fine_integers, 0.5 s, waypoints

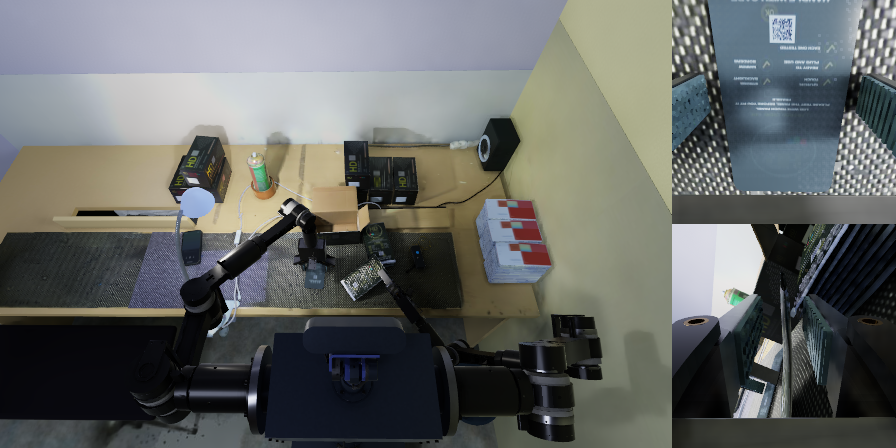R 440 -131 71, 84 54 -2, 21 -36 -91, 26. L 491 125 9, 0 -1 -100, 5 100 -1, 84. Camera -106 18 1300, 53 2 -85, 1 -100 -2
44023,-13083,7064,-16348,4786,-11047,2578,49116,12482,865,-806,-31378,139,8440

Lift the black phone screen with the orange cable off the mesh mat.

44056,-13022,7059,-16348,4791,-11043,2602,49202,12512,786,-772,-31397,90,7851
